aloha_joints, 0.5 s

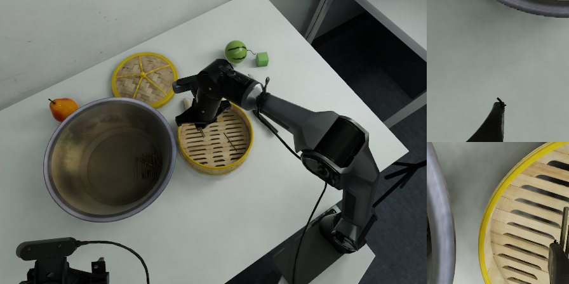R joints 16 119 -100 9 69 22, 418 -138 103, 7 17 -98, -12 -98 -17, 7. L joints -12 66 -54 0 61 16, 251 243 187, 35 -7 -94, -46 -88 -10, 77. Camera 144 1 783, 29 -20 -94, -54 -84 1
[-0.208, 1.144, -0.942, 0.002, 1.063, 0.271, 0.77, 0.272, 2.078, -1.751, 0.153, 1.203, 0.389, 0.07]

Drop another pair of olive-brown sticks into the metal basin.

[-0.208, 1.144, -0.942, 0.002, 1.063, 0.271, 0.79, 0.518, 2.209, -2.066, 0.200, 1.201, 0.867, 0.00]
